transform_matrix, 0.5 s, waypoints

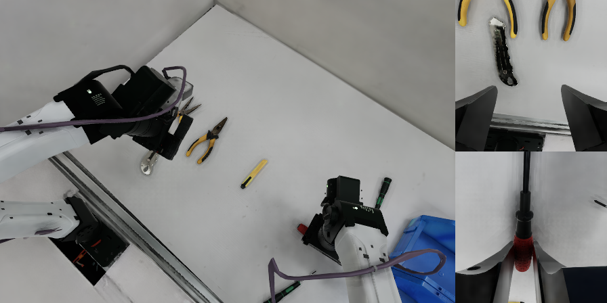R 340 -131 15, 3 -16 -99, -100 -9 -1, 22. L 268 275 138, 40 7 -91, 15 -99 -1, 78. Camera 155 -24 759, 28 24 -93, 63 -77 -1
right matrix: 0.091 -0.996 0.027 0.340 -0.983 -0.094 -0.160 -0.131 0.162 -0.012 -0.987 0.015; gripper: 0.022
left matrix: 0.904 0.146 0.401 0.268 0.127 -0.989 0.071 0.275 0.407 -0.013 -0.913 0.138; gripper: 0.078

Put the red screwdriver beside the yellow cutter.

right matrix: 0.091 -0.996 0.027 0.342 -0.983 -0.094 -0.160 -0.130 0.162 -0.012 -0.987 0.056; gripper: 0.000
left matrix: 0.905 0.145 0.400 0.268 0.127 -0.989 0.072 0.275 0.406 -0.014 -0.914 0.138
